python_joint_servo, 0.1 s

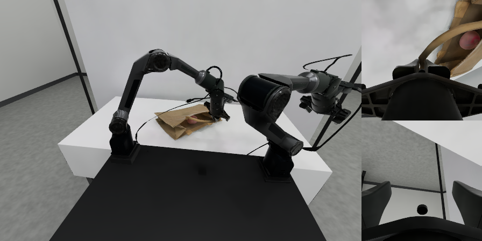R joints -62 40 -27 2 36 -2, 132 -477 269, 45 -56 -70, 80 59 4, 87. L joints -71 121 -83 35 48 -52, 242 -87 149, 46 -9 -88, 58 79 22, 10. Camera -482 -23 577, 84 14 -53, 17 -99 0
right.servo_j([-1.088, 0.704, -0.479, 0.035, 0.624, -0.043])
right.gripper.move(0.087)
left.servo_j([-1.244, 2.109, -1.452, 0.616, 0.833, -0.908])
left.gripper.move(0.010)

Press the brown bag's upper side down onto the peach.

right.servo_j([-1.100, 0.709, -0.481, 0.043, 0.639, -0.068])
right.gripper.move(0.088)
left.servo_j([-1.315, 2.137, -1.515, 0.580, 0.786, -0.733])
left.gripper.move(0.000)
